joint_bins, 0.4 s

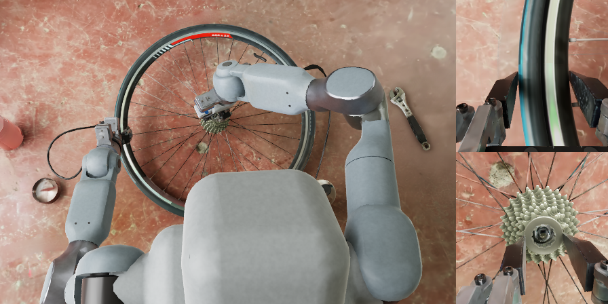R joints 12 81 -87 62 22 -23 -42, 521 43 150, 10 16 -98, 90 41 16, 37. L joints 63 -60 -18 -74 -33 29 -4, 522 368 74, 64 2 -77, 1 -100 -1, 48. Camera -3 32 1432, 29 -2 -96, -6 -100 0

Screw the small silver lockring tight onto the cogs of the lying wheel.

126 131 127 124 127 128 128 63 128 128 128 128 128 128 128 78
